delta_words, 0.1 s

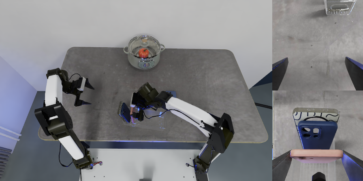R -11 770 346, -59 80 9, 14 0 99, 74. L -253 772 427, 64 77 5, -7 13 -99, 87. Camera 925, 1 86 52, 100 -1 0

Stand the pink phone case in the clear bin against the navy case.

R left 3 down 5 away 2 cw 1 close 41 L left 1 near 4 tipnear 2 cw 1 tipright 1 open 1
